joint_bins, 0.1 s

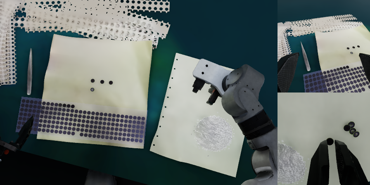R joints -52 -52 39 7 -4 60 73, 301 -196 41, 9 18 -98, 87 -50 -1, 9. L joints 6 28 58 -32 -16 51 -72, 229 278 157, 87 -38 -31, -38 -92 6, 82. Camera 149 -1 864, 17 0 -98, 0 -100 0

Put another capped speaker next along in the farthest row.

118 149 133 128 125 146 121 6 128 128 128 128 128 128 128 255
